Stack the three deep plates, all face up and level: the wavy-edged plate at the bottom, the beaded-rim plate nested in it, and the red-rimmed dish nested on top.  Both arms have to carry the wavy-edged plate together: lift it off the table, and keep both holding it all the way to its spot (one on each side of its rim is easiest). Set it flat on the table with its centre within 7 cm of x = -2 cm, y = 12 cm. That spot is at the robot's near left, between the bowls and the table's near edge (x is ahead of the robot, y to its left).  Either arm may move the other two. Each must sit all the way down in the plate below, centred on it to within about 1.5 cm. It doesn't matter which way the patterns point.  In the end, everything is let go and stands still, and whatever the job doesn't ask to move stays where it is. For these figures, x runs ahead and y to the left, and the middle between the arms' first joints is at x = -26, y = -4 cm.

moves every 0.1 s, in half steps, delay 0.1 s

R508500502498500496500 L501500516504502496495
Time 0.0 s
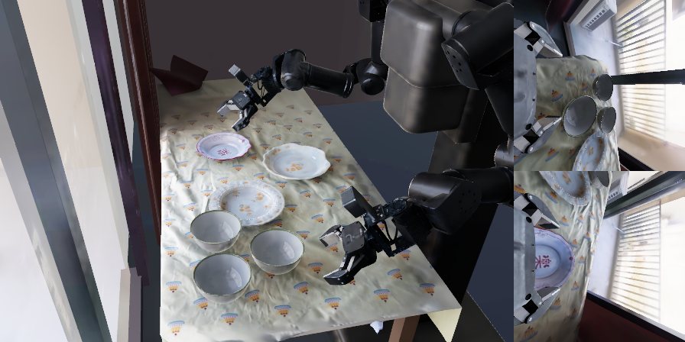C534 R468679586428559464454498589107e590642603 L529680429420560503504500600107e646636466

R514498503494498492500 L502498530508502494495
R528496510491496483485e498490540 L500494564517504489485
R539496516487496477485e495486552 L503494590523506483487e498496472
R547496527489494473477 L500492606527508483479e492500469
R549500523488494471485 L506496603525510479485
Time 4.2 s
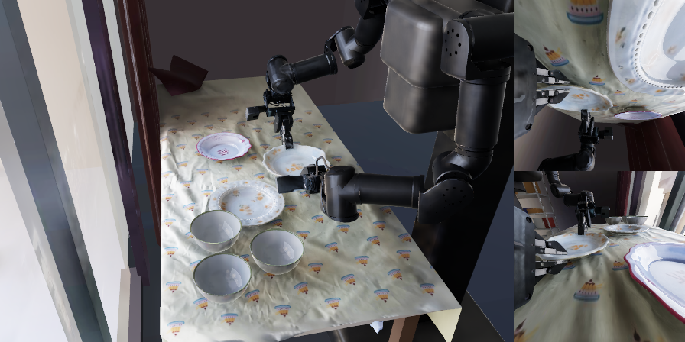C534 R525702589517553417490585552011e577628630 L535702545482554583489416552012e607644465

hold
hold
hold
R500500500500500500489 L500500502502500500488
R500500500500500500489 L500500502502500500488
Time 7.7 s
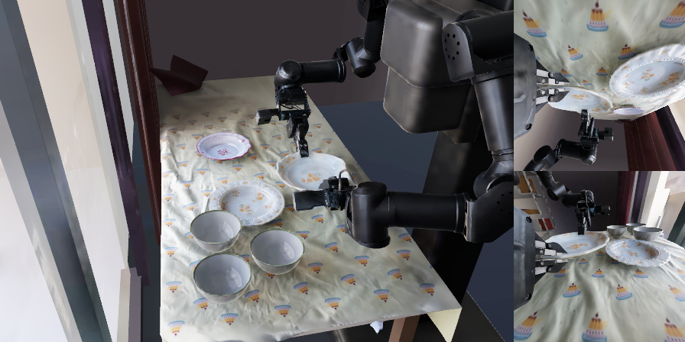C534 R536688548517554418490584553007e586635620 L546688503483553583489415552008e620632434

R531500382 L528500385
R531498382e513522441 L528500385
R531498382e511516453 L528502385
R534500386 L530504389
R530510399 L527514403
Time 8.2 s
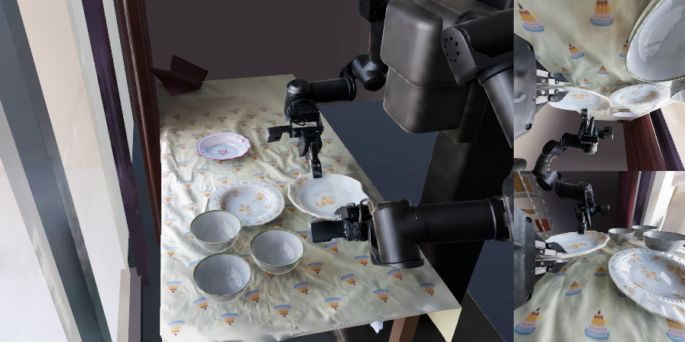C534 R543689520516554417490584553007e590641606 L553688475483553583490415552008e624621421

R525518411e493506476 L523524417
R520532433e482502497 L518538437
R519544449 L515550453
R512542465 L510546468
R510534472 L505540476
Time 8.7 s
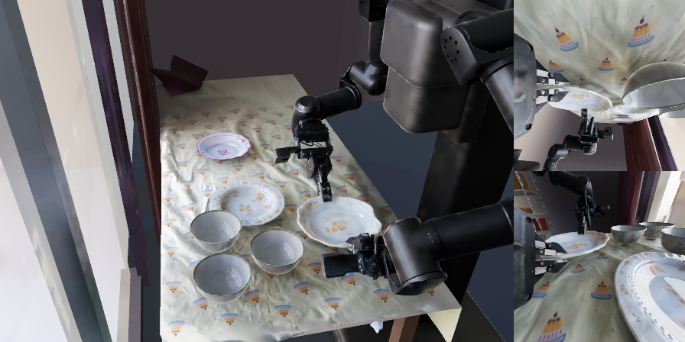C534 R547698505516554417490584553007e588642601 L557697460483553583489415552008e623616416

R505520482e475498513 L503526486
R503512490e475496519 L500516494
R500504498 L498508500
L498504502
hold
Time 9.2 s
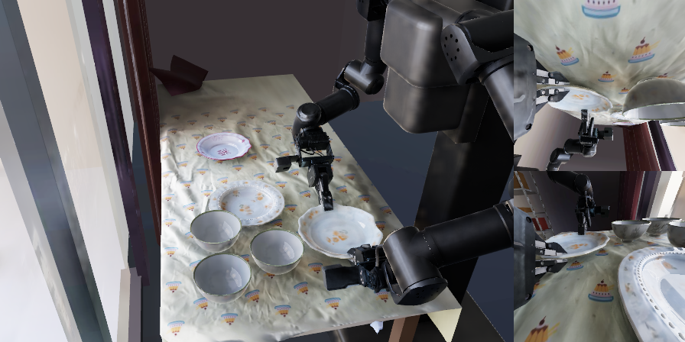C534 R548701504517554417490584553007e585642602 L557701458483553583489415552008e622617416

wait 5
R502502496 L500504500
R502506496 L500508500
R502508498 L500512502
R500508498e483496511 L498512502
R500506498500498500514e483496513 L498508502500500500514
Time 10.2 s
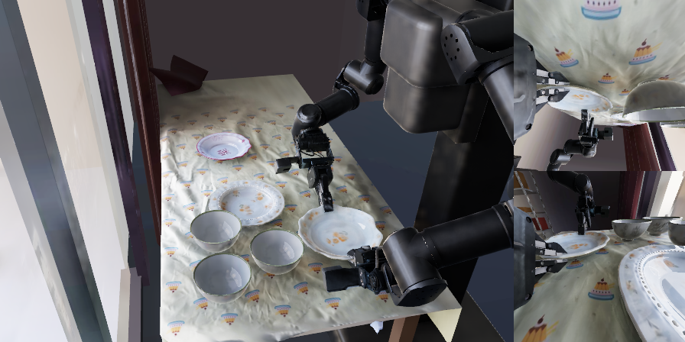C534 R548703503517553417490585552007e585642602 L558702458483553583489415552008e621618417

R500504498500498502508 L498504500500500500507
R500502500500498502510 L500504500500500500509
R498504504 L500506494
R495502510 L503502490
R493496516 L503498484
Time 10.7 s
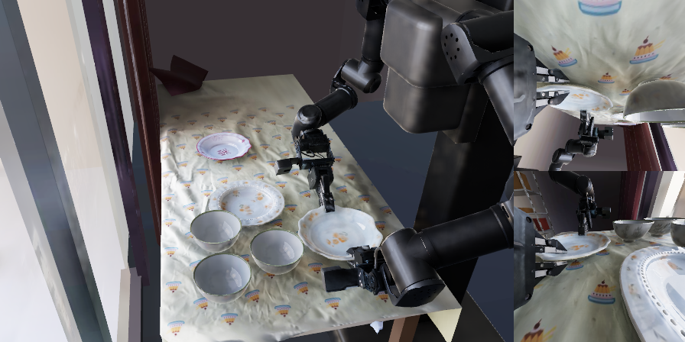C534 R549702503518553417489585551018e583641604 L557703459483553583490415552017e621617417

R488488529e494492530 L506488472498498500505
R486482541502502500500e496488538 L506480462
R475478551500508500506 L509470452498500500506
R465474550498516502506 L511464449
R451478555498524502506 L513454445498500500505
